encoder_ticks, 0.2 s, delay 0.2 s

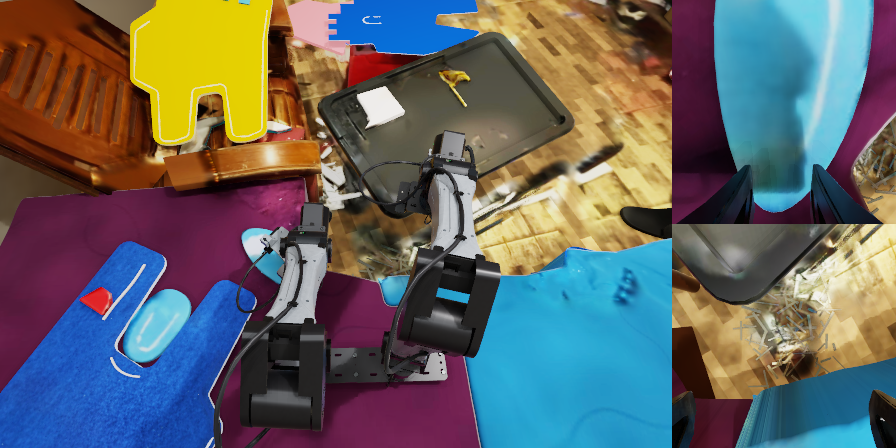R joints -15 85 65 -50 -1 0, 317 -175 130, 31 -8 -95, -25 -97 0, 98. L joints -4 68 34 -45 -17 -52, 203 128 53, 20 29 -94, 77 -64 -3, 33. Camera -104 29 838, 48 1 -88, -2 -100 -2
1878,3021,2786,1474,2042,2046,98,2004,2819,2432,1532,1852,1455,33

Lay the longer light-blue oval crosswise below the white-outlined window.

1878,3021,2786,1475,2043,2046,98,1998,2806,2426,1547,1841,1451,34
